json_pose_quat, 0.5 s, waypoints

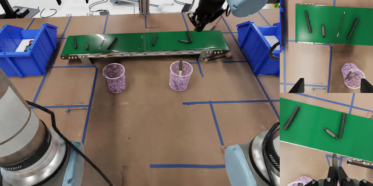R 514 -202 213, 35 2 -94, 24 -97 7, 10. L 520 250 316, 0 0 -100, 6 -100 0, 89. Camera -123 23 614, 63 1 -78, -1 -100 -3
{"right": {"position": [0.514, -0.202, 0.213], "rotation": [0.014, 0.976, 0.123, 0.177], "gripper": 0.010}, "left": {"position": [0.520, 0.250, 0.316], "rotation": [0.001, -1.000, -0.029, -0.001], "gripper": 0.089}}

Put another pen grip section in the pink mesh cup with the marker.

{"right": {"position": [0.394, -0.131, 0.154], "rotation": [-0.014, 0.964, 0.262, 0.039], "gripper": 0.000}}
